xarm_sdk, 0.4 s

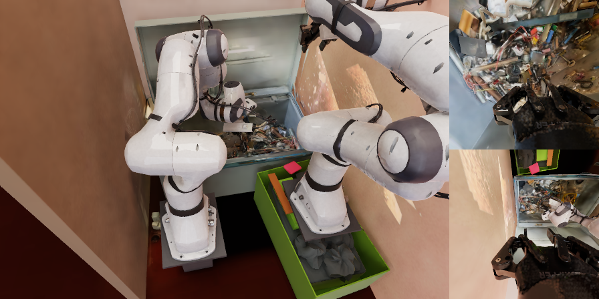R 308 -249 662, 34 -1 -94, 0 100 -1, 56. L 472 -87 95, -3 -20 -98, 37 91 -19, 35. Camera -468 189 1138, 64 -12 -76, -19 -98 -1
right.set_servo_cartesian([308.3, -249.1, 661.7, -179.7, 19.7, -179.9])
right.set_gripper_position(544)
left.set_servo_cartesian([471.6, -87.3, 94.5, -168.8, 2.8, 158.7])
left.set_gripper_position(341)

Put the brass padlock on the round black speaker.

right.set_servo_cartesian([308.5, -249.1, 661.8, -179.6, 19.7, -179.8])
right.set_gripper_position(543)
left.set_servo_cartesian([475.9, -109.0, 80.6, -168.0, 2.2, 157.0])
left.set_gripper_position(339)
